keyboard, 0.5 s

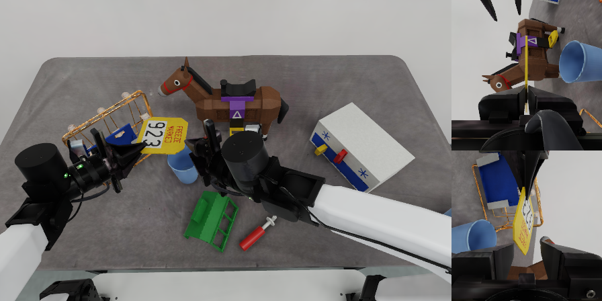R -70 454 282, -69 39 61, -14 -90 41, 34. L -183 486 306, 70 22 68, -5 97 -26, 3. Camera 695, 0 85 52, 100 0 0

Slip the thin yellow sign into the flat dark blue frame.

R> x1 L> a1 w2 k7 q1 l7 x3
